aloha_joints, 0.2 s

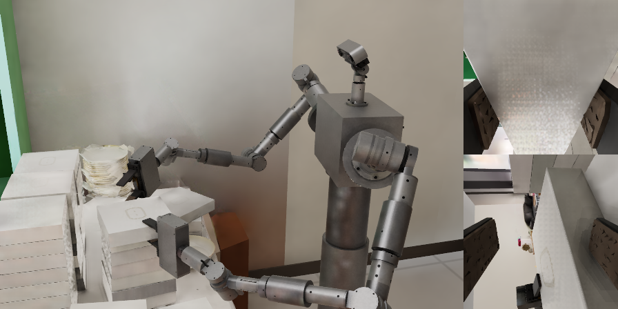R joints 144 -107 -73 -59 60 53 30, 747 46 327, 48 85 -23, -11 -20 -97, 69. L joints 70 72 -61 -84 17 -20 31, 665 210 286, 59 -81 -1, 0 1 -100, 41. Torso joints 227. Base. Camera 553 1540 990, -9 -94 -34, -100 9 0
[1.224, 1.264, -1.069, -1.469, 0.292, -0.354, 0.547, 0.53, 2.514, -1.870, -1.282, -1.036, 1.052, 0.932, 0.532, 0.88, 0.227, 0.000, 0.000, 0.000]

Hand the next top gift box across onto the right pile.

[1.209, 1.228, -1.064, -1.498, 0.285, -0.329, 0.514, 0.00, 2.476, -1.879, -1.279, -1.093, 1.095, 0.936, 0.512, 1.00, 0.227, 0.000, 0.000, 0.000]
